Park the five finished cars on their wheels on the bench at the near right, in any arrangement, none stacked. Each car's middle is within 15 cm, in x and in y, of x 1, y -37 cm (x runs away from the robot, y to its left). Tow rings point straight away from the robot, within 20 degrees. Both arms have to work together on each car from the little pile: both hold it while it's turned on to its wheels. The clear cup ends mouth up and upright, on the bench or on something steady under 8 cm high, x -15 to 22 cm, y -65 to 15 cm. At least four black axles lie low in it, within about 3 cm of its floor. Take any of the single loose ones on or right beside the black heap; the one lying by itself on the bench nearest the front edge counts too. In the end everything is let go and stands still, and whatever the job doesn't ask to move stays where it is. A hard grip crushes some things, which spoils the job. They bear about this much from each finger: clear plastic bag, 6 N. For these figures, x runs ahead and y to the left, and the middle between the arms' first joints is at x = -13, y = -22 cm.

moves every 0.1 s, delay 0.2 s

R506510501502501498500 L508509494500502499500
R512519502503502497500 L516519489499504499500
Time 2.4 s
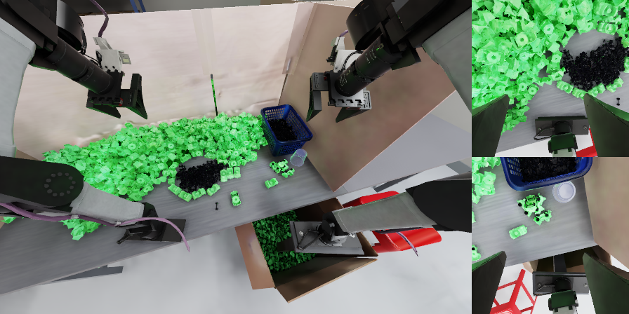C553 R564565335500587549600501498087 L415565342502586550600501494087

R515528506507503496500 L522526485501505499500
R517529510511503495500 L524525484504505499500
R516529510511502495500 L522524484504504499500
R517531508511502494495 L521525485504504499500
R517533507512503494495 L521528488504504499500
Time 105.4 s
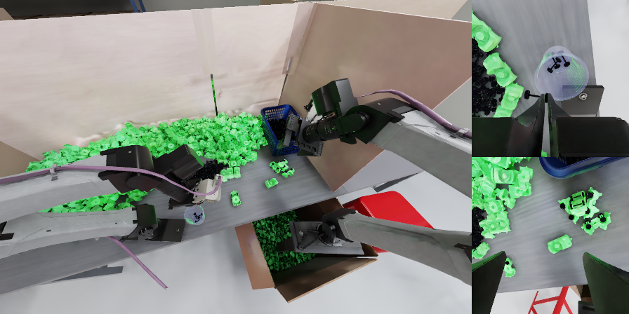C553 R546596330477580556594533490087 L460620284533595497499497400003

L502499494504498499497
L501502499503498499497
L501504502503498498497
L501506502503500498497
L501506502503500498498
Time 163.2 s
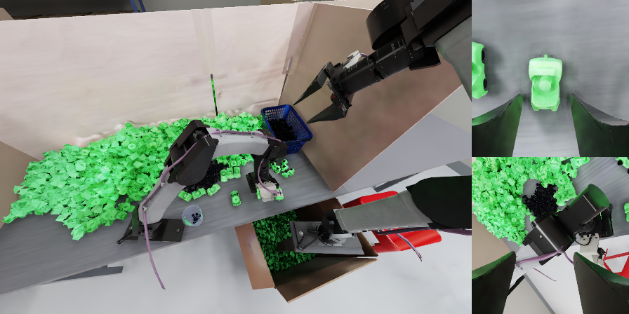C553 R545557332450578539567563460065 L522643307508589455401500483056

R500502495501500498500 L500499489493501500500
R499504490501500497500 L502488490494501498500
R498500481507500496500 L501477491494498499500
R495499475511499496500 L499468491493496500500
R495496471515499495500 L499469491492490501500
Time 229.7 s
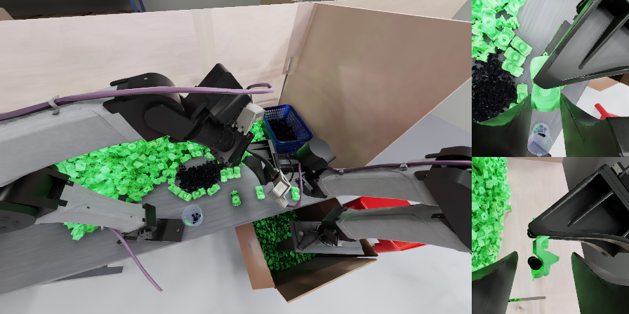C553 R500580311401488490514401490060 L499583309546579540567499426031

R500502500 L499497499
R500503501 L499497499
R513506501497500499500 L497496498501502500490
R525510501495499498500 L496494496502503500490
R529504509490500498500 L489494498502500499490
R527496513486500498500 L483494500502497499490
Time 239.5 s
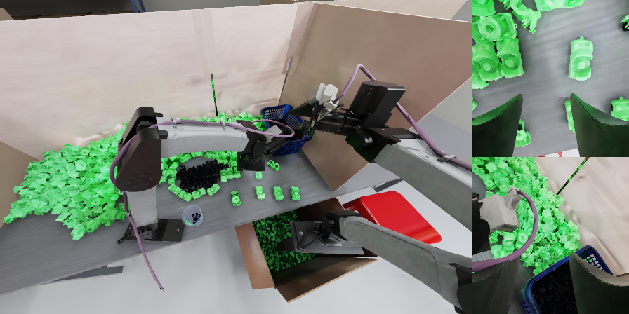C553 R539573341416515552539452578056 L510625326502592540600499496057

R502542484482508501500 L472469480484507488500
R502546485481509501500 L471469479484507488500
R501543486482508501500 L474473480486507490500
R502545491482508500500 L480476482488506491505
R502549493482508500500 L483480482490505493505
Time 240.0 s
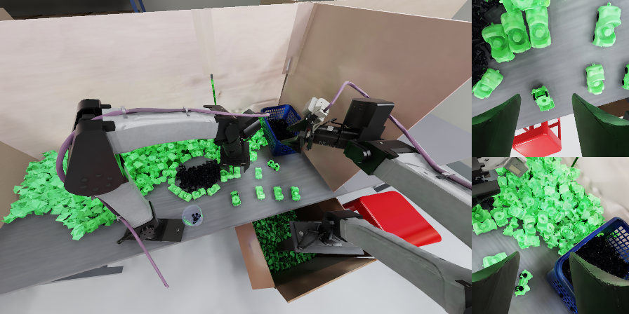C553 R541585336421525555547468582056 L497618322511597522599490495060

R501553493481508499500 L483482484491504494500
R502556495480508499500 L488484487494504494500
R502554497482508499500 L492486488496504494500
R502556497482509499500 L494488488497503496500
R501543494486506499500 L495489490498503496500
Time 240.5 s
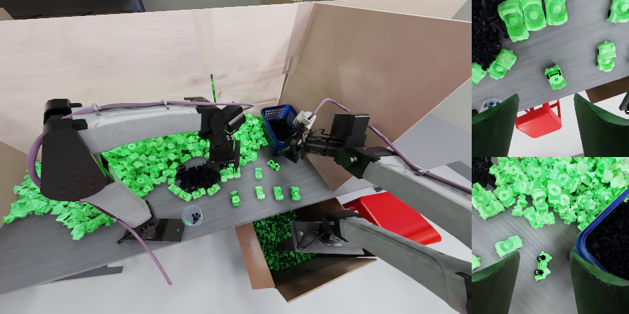C553 R542601336427538557556485582056 L489614318515598510599485494064

R501542495487506499500 L497489493499502496500
R501543498488505499500 L498489494500502496500
R501549497487505499500 L499489495500502497500
R501547494489504500500 L499489495500502497500
R499539492493502500500 L499489495500501496500
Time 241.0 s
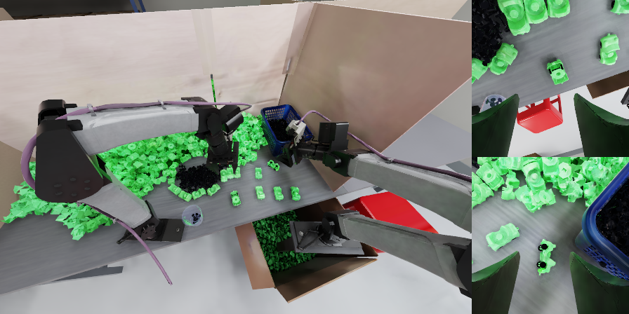C553 R544616339433548557563496578056 L488614316516598507599485493064

R499533490494501500500 L500489496500501496500
R498529489495500500500 L500489496500501496500
R498522489495500501500 L500489496501501496500
R498520489496500501500 L500489496501501496500
R498518491 L500489496501501497500
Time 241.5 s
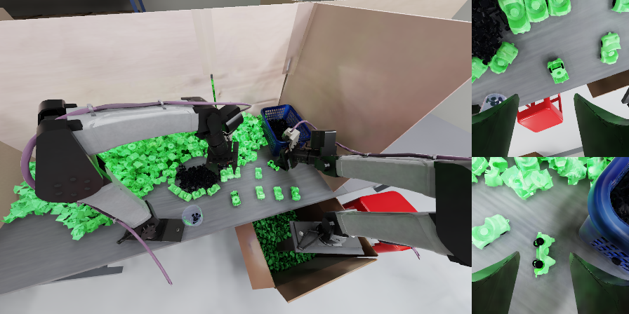C553 R545626341435551557566499576056 L488614316516599506599485493064

R499519491498499501500 L500489496501501497500
R499517489497499501500 L500489496501501496500
R499514487496499501500 L500489496501501496500
R498511487497499501500 L500490496501501497500
R499508490 L500490496501501497500
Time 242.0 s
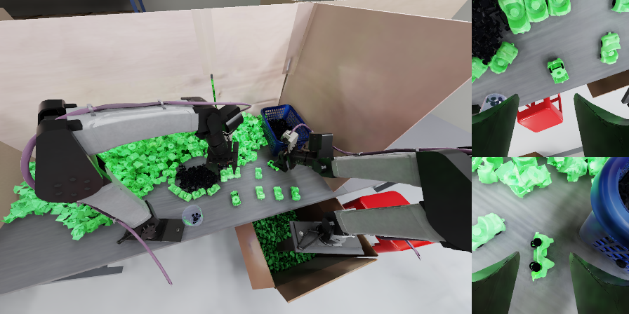C553 R544630342435551557566499575056 L488614316516599506599485493064

R500507492498500501500 L500490496501501497500
R501505494 L500489496501501496500
R501505493 L500489496501501496500
R500505493 L500491496500501497500
R499505493 L500494496
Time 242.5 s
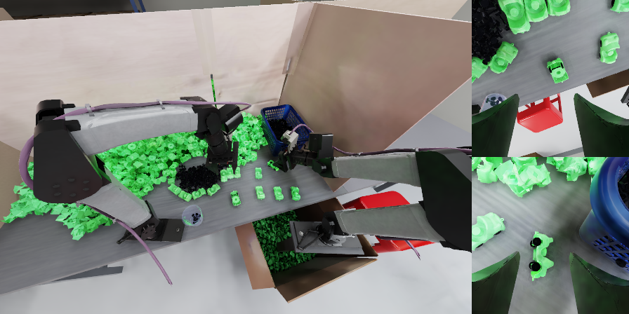C553 R545630342436550558566498575056 L488613316517598507598484493064

R499505493 L500494496
R499505493 L499495496
R499505493 L500494497
R499505493 L500495497
R498505493 L500494497
R498505493 L500495497
R499505493 L500494497
R499504494 L500495497
R499504494 L500494497
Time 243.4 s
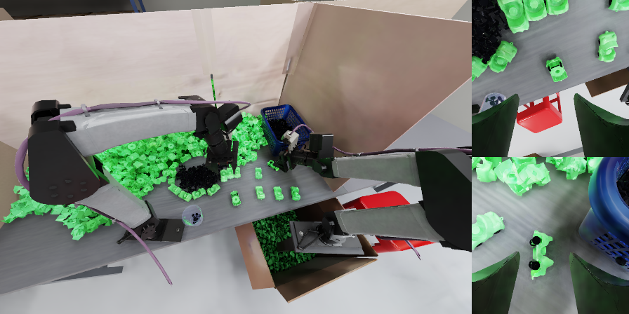C553 R545630342436551557566499575056 L488612316517598507598483493064

R499504495 L500495497
R499504495 L500494497
R499504495 L500494497
R499504495 L500495497
R499504495 L500494497
R499502496 L500494497
R499501498 L500494497
L500495497
L500495497
L500495498
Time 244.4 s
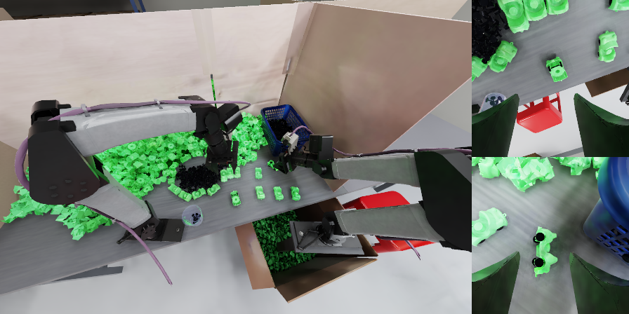C553 R545631340435551556566500575056 L488612316517598507598483493064

L499495498
L499495498
L499495498
R500505500 L499495498
R500512500500501500500 L499495498
R500512498 L499496498
R501514497 L499498499
R501511500
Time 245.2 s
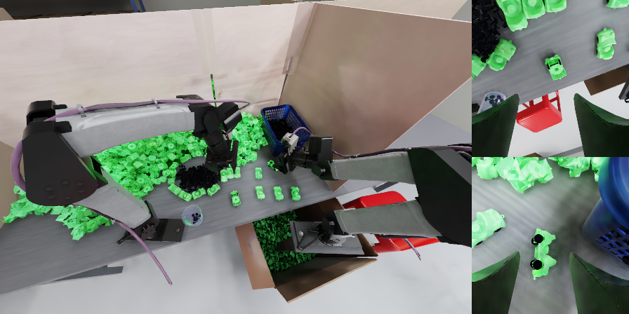C553 R545633340435550557566500575056 L488611315519598507598482493064

R501512499
R501511498
R501509499
R500509500
R500510500
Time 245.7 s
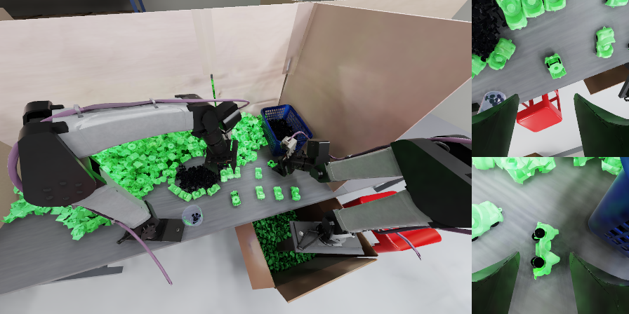C553 R545637340435550557566500575056 L488611315519598507598481492064

R501510499
R501507499
R501504500
R501502501
R501502501
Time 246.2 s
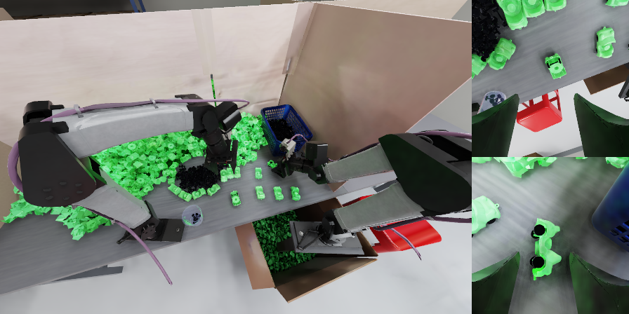C553 R545639340435550557566501575056 L488611315519598507598481492064

hold
hold
hold
hold
hold
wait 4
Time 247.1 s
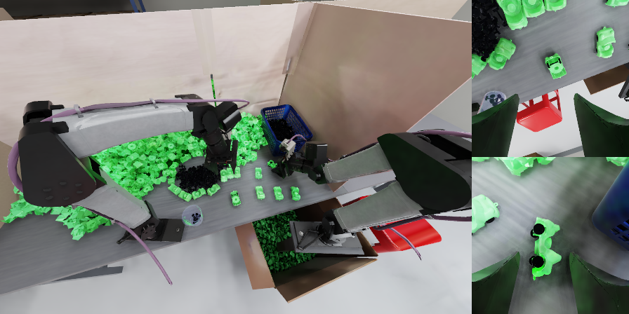C553 R545640340435551557566501575056 L488611315519598507598482492064

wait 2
R500501501
R500501501500500500495
R500501500500500500495
R500501499500500500490
R500501499500500500490
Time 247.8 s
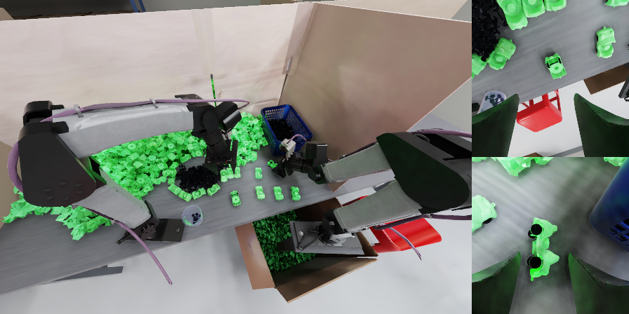C553 R545640340436551558567500574053 L488611315519598507598482492064

R500501499499500500490
R500501498499500500490
R500501498499500500490
R500501498499500500490
R500501498499500500490
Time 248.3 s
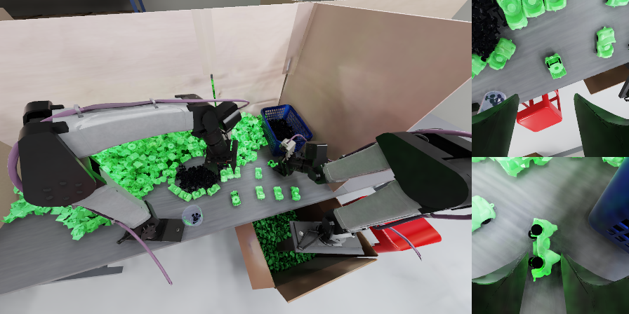C553 R545640341436551558567500574035 L488611315519598507598482492064

R500501498499500500495
R500501498499500500495
R500501498499500500495
R499501498499500500505
R499487505503500501500 L503496498498502497500
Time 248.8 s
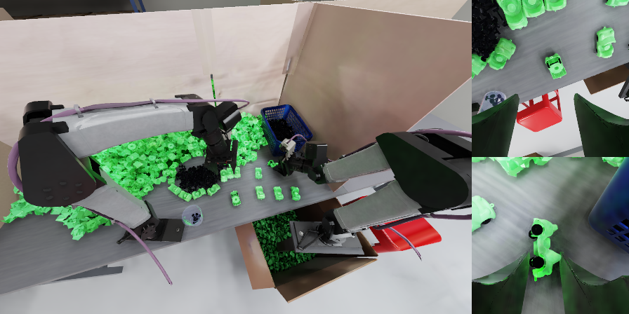C553 R545640341436551558567500574033 L488611315519598507598482492064

R499473511506500501500 L505492496496503494500
R499461517509500501500 L507489494495504491500
R495449518511498502500 L510487494491504487500
R492443515511496503500 L513485493487504484500
R486452498508490506500 L514484493485504483500
R479461484506484509500 L515483492484505482500
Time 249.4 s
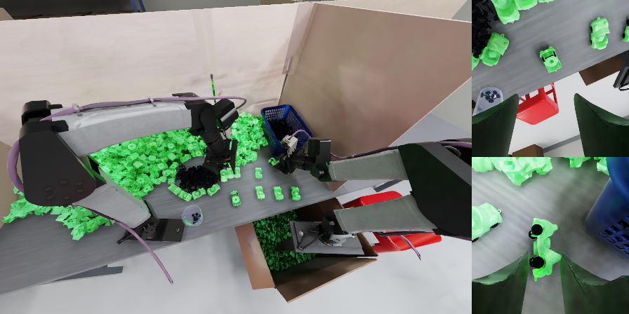C553 R545632340436551558567500574033 L489609314528596497596472493064

R479472482504484509500 L515486494487505484500
R475475479505481511500 L516486495486505483500
R471478473506478513500 L516485495485504482500
R476483477505481511500 L514488497488503486500
R474484471504479512500 L513487496487504485500
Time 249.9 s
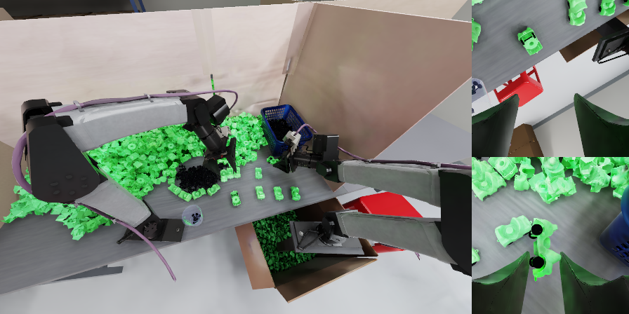C553 R540624334425543549557505582033 L491605311543588481590456497064

R471482467503478513500 L513486495485504483500
R476484472503482511500 L512489498488503486500
R476481470502481512500 L512488497487503485500
R475478466502479513500 L512487495485503484500
R479481471502482511500 L510490497487503487500
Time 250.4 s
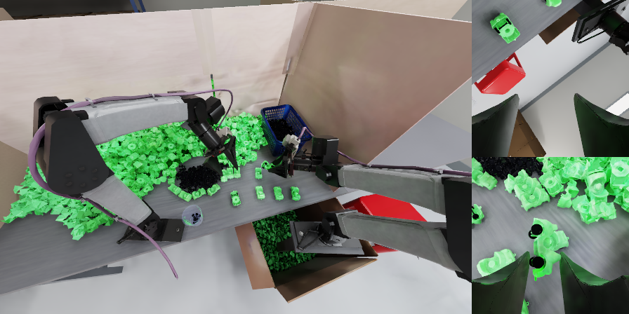C553 R531619325410531532536510593033 L494601309557575467580441503064

R479478469500482511500 L510489497487503485500
R477476466499480512500 L511488497486503483500
R480478471500483510500 L510489498488502485500
R480479468496482510500 L510489498487502484500
R479477465493481510500 L509487497485502483500
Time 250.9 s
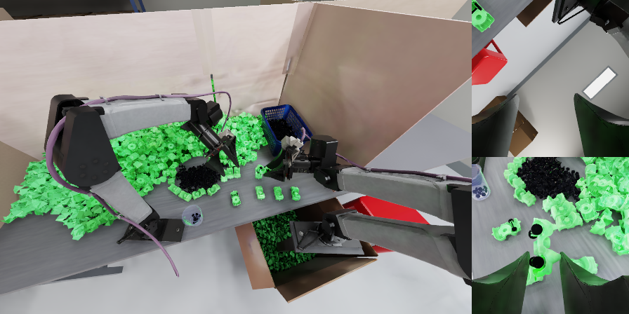C553 R524613316403519514517512598033 L495598308566561456571431511064

R483482470493484508500 L508491498487502486500
R483480470495484508500 L508492499488502486500
R482477473498484508500 L508491500489501486500
R484480474497485507500 L507492501490501487500
R487484478496488505500 L507493501491501489500
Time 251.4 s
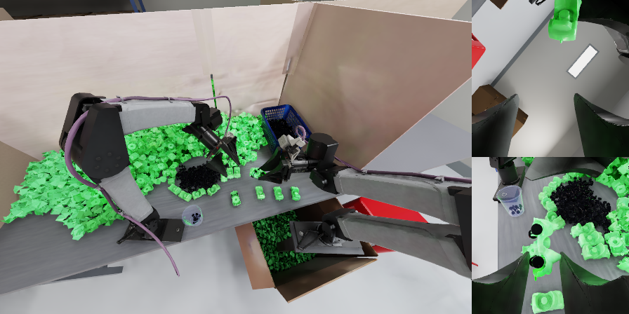C553 R516604308400507496496511599033 L497594306572544447561424520064

R489486480497489505500 L506495501492500491500
R490488482498491504500 L507495502494500492500
R492492484496492502500 L506496502494500493500
R493494487497493502500 L506497502494500494500
R495495490498494502500 L506498503495500495500
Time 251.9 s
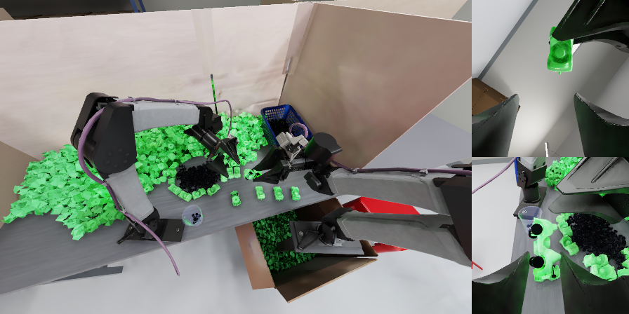C553 R511596302402498482482506598033 L497592305575532442555421527064

R495496490498495501500 L505498503496500495500
R495496490499495501500 L505499503496500496500
R495495490501495503500 L505499503496500496500
R495495490502495503500 L505499503495500496500
R497499492498497500500 L506499503496499496500
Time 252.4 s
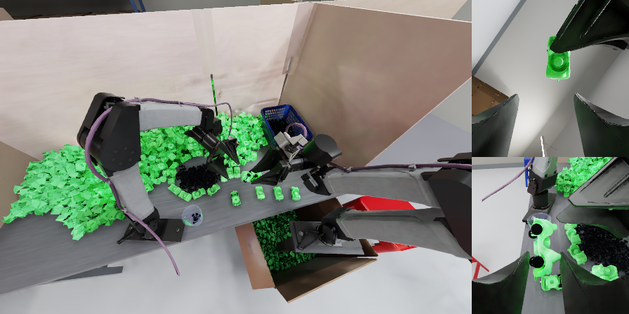C553 R509593299403495476476504597033 L497592304575528440554421530064

R498500493 L506500505498499496500
R499500495 L506499505499499496500
R499498496 L505500504498499497500
R500498497 L505500504498499497500
R500497497 L505500504498499497500
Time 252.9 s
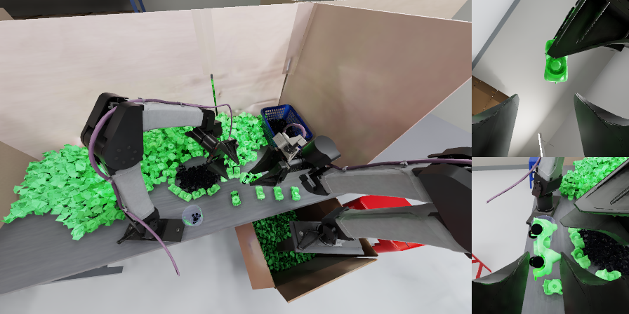C553 R508593297404494474474506596033 L497592303575526439553421532064

R499498497 L505500504
R499498497 L505500504
R500497497 L505500504
R500498497 L505500504
R499498497 L505500504
R499498497 L505501504
R500497497 L504500503
R500498497 L503499502
R499497497 L502498501
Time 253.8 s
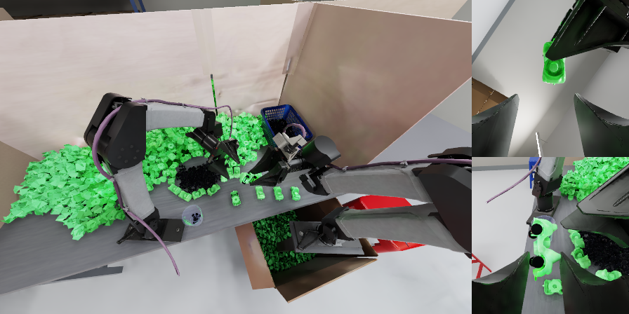C553 R508593297404494474474506596033 L498592304576523439551421534064

R499497497 L502499501
R500498497 L502499501
R499497497 L502499501
R499498497 L502499501
R499497497 L502499501
R500498497 L502499501
R500497497
R499498497
R499498497
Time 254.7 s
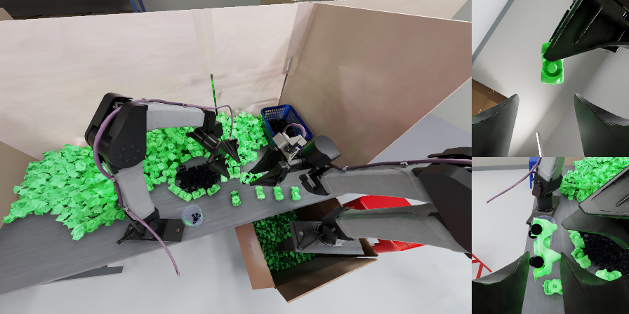C553 R508593297404494474474506596033 L498592304577523440550421534064

R500498497
R500498497 L505494489494499505500
R499498497 L508489481489497509500
R499497497 L506485476485497512500
R500497497 L506483473486497512500
R499497497 L507489477491496508500
R499498497 L505493479491497508500
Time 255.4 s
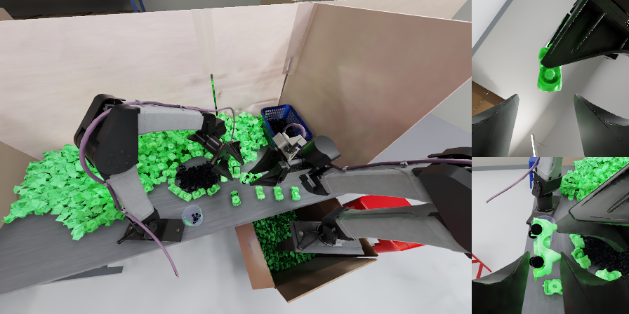C553 R508593297404494474474506596033 L502591302577524441552423537064

R500498497 L503495480491497509500
R500497497 L503499483494498507500
R499498497 L502500484496499506500
R499497497 L501501485497499505500
R500498497 L501502490501499502500
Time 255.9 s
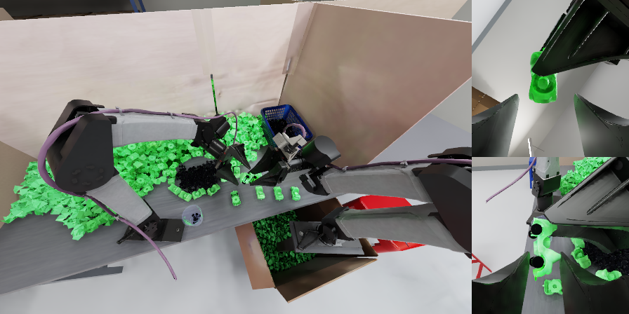C553 R508593297404494474474506596033 L506590297578523442552424539064

R500497497 L501502494503498499500
R499498497 L501503496504498498500
R499497497 L499502494
R500497497 L497501492499499503500
R500497497 L496500492499499503500
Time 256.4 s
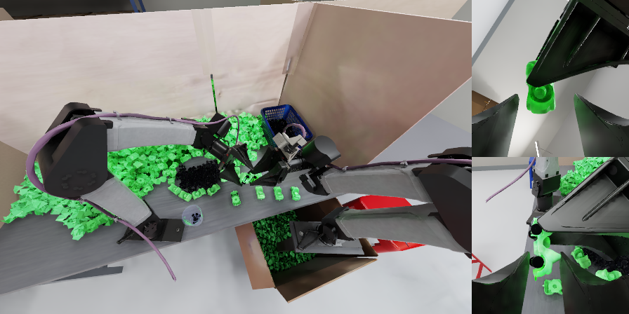C553 R508593297404494474474506596033 L508591297580522444547419536064

R499497497 L496500492
R499498497 L496500492
R500498497 L496500492
R500497497 L496500492
R499498497 L496500492
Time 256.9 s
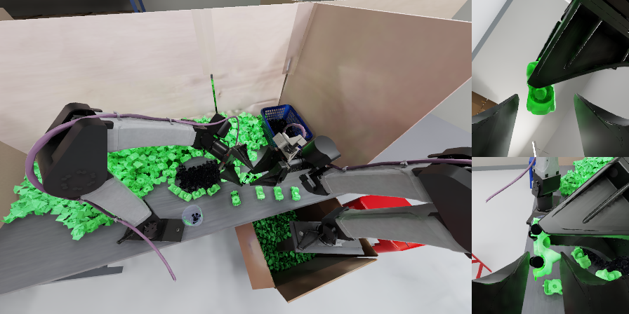C553 R508593297404494474474506596033 L508591297580522444548420537064

R499497497 L496500492
R500497497 L496500492
R499497497 L497500494
R499497497 L499501497
R500497497 L500502499
R500497497 L500502499
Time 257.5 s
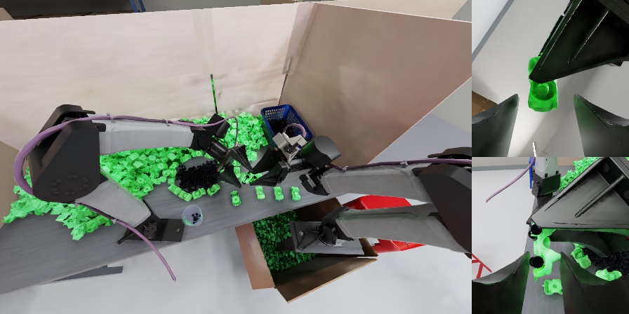C553 R508593297404494474474506596033 L507590296580523445548421537064

R499497497
R499497497
R500497497
R500498497
R499498497
R499498497
R500497497
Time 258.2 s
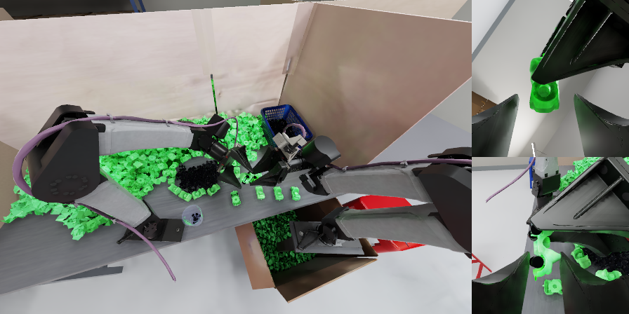C553 R508593297404494474474506596033 L507591295580523445549421537064

R500498497
R499497497
R499497497
R499497497
R500497497 L500500500500500500460
R500497497 L500500500500500500460
R500498497 L500500500500500500460
R500498497 L500500500500500500469
R500498497 L500500500500500500470
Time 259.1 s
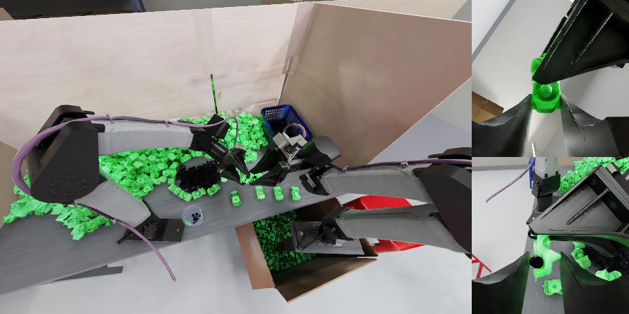C553 R508593297404494474474506596033 L507591295580524445549421537031

R500498497 L500500500500500500470
R500498497
R500498497
R499493500508500503500 L502496499507502498490
R499488503514502505500 L505492497515504497490
R498487504516502506500 L505492499518504497490
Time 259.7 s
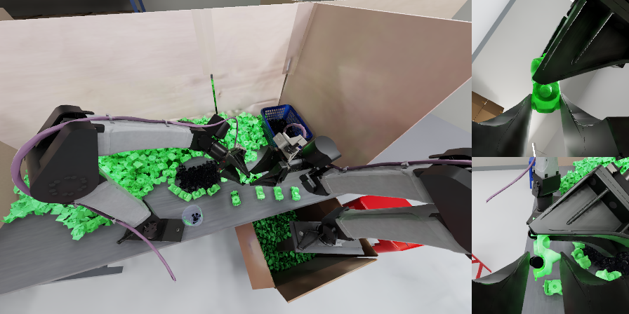C553 R508593297404494474473505596033 L507591295580524445549421536031

R498489506517503506500 L505495502519503496490
R496491509518504506500 L503498504519503498490
R496490510521505507500 L502498506521503500490
R495488512524506507500 L502497508524503501490
R495488513526507508500 L501497509526503502490
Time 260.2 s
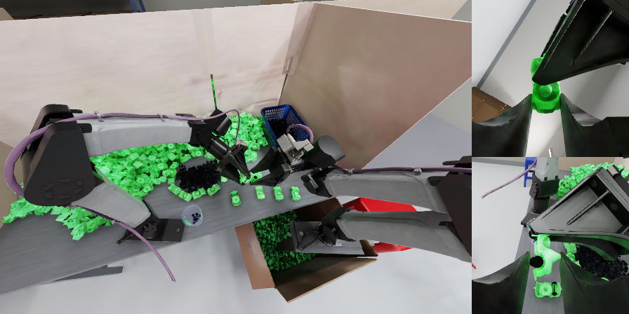C553 R507591297404493473474489596033 L507589294577534446551417521031

R495486513528507508500 L500496510527503502490
R495486514528507508500 L500496511527503503490
R495485515528507508500 L499495512527503503490
R495485515528507508500 L499494512527503503490
R495484515528507508500 L498493513527503503490
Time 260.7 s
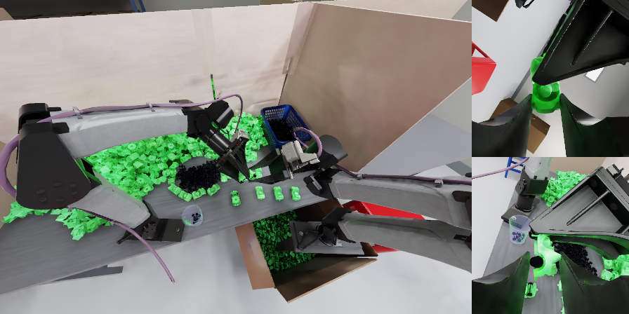C553 R507589298403494476480463591033 L506588295572552455558418497031

R495484515528507508500 L498492513527503503490
R495485514528507508500 L498492514527503503490
R495485514527507508500 L497491514527503503490
R496486514527507507500 L497491514527503503490
R497487513527507507500 L497490515527503503490
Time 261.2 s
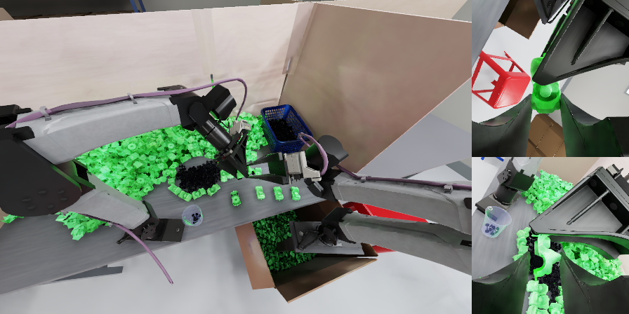C553 R505587300403493478487437577033 L505587297566568469562427472031

R497489513526507507500 L497490515527503503490
R496492513525507506500 L496489515526503503490
R496496513524507505500 L496489515526503504490
R496500514523507505500 L496489516526503504490
R496500513523507505500 L496488516526502504490
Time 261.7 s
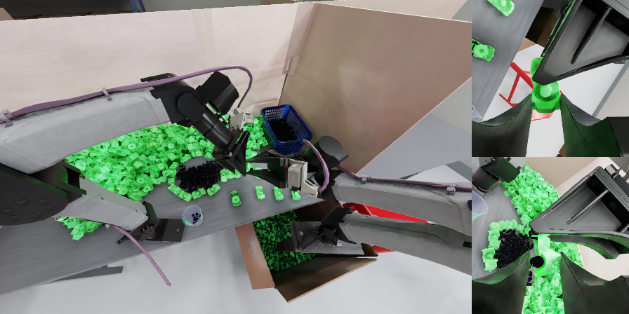C553 R504585302402492480494419559033 L503585299562577486564440451031

R497501512523507504500 L496487516526502504490
R497500511523507504500 L497485515526502503490
R497500511523507504500 L497485516526502503490
R497500511522507504500 L495487515526502504490
R498500512522507504500 L494489515525502504490
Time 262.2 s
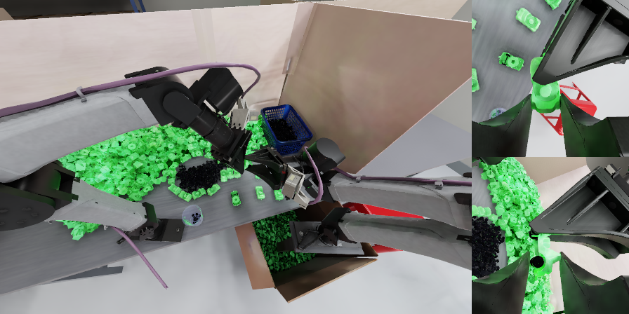C553 R503583304402491483503406533033 L502584302555583506565462434031

R498499512522506504500 L494490514524502504490
R498499511521506504500 L494492513523502505490
R497499510519505503500 L494492511520502504490
R497499510516505503500 L495492510518502503490
R498499510513505502500 L496493508514502502490
